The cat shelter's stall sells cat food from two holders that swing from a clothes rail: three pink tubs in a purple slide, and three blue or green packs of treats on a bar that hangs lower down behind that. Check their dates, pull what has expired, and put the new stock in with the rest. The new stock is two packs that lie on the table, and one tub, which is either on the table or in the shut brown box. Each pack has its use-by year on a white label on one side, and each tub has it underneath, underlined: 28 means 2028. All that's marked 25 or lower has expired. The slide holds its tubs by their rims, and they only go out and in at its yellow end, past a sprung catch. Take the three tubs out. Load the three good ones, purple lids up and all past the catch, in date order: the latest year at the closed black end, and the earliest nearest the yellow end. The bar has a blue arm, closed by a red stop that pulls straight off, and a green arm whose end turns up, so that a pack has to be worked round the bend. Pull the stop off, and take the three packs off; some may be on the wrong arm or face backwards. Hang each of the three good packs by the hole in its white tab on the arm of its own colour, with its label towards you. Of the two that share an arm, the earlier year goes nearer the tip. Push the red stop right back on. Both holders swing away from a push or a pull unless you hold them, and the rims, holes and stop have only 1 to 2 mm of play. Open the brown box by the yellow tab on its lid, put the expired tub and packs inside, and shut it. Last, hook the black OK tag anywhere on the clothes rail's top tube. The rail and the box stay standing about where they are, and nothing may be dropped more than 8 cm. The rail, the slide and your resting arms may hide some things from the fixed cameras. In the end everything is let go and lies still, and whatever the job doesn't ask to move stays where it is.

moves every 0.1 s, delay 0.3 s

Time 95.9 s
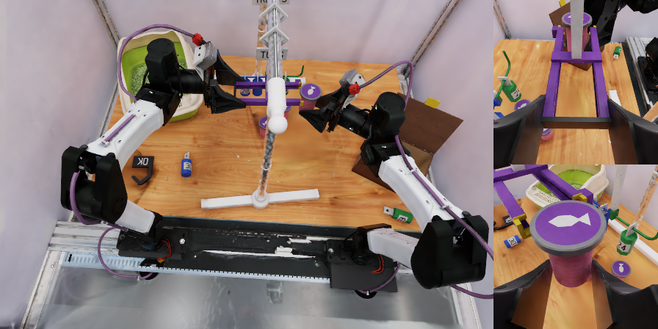C563 R535662374417502556556499583039 L498650373600499500500499400064

R496501502
R496504501
R495507501
R495509501
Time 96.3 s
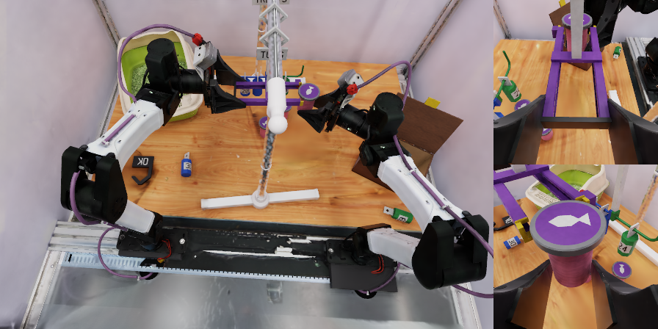C563 R534662374417501556556499583039 L498650373600499500500499400064

R495512500
R496514500
R497515500
R497514500
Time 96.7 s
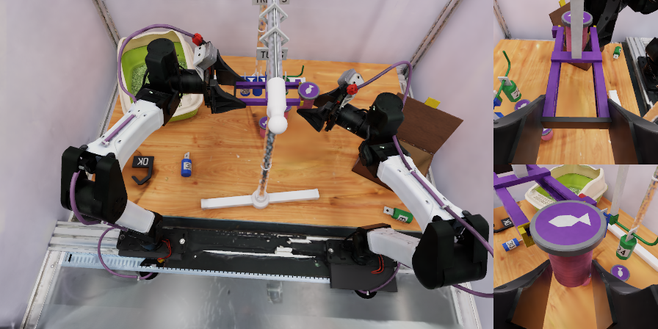C563 R534660375417499556556497583039 L498650373600499500500499400064

R497514499
R497514499
R497514499
R498512500
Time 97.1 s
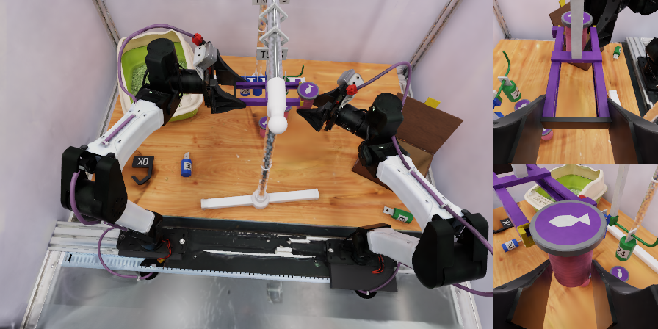C563 R533661375417499556556497583039 L498650373600499500500499400064

R499506500
hold
hold
hold
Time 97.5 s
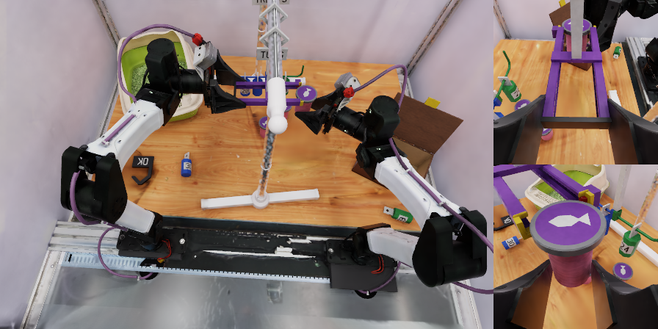C563 R533664375417500556556498583039 L498650373600499500500499400064

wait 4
R499502500
R498502500
R495501501
R492501501499501500490
R487501502
